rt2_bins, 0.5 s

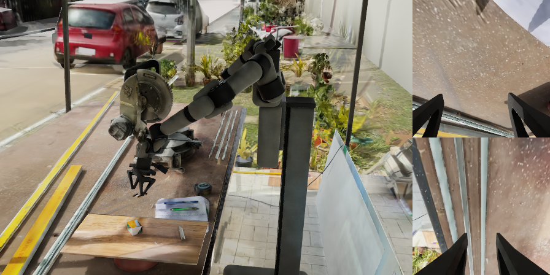R 271 -585 129, 0 -14 -99, 100 -1 1, 29. L 482 359 96, 20 21 -96, -73 68 -1, 66. Camera 12 1789 853, 13 -93 -34, -99 -14 0

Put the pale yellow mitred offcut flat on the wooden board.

0 128 128 128 128 128 128 170 133 109 123 125 131 131 62
